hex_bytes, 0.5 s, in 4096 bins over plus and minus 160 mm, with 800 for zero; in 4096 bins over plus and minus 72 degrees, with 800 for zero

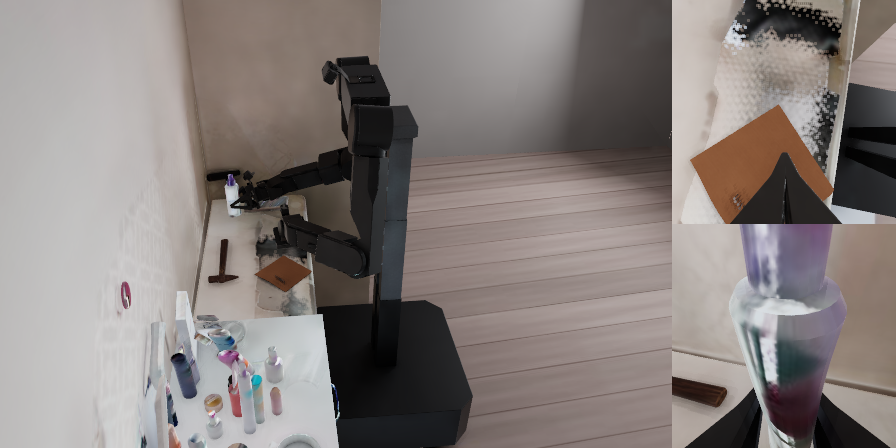R -387 1185 1869, -92 20 -33, -34 1 94, 33. L -163 1196 1625, -14 85 52, 96 -1 28, 0. Base. Camera 1292, 0 56 83, 100 0 0

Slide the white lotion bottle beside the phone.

6E1D288A06C680F83FE5F7F883987A7F07CF81AFFF800800800
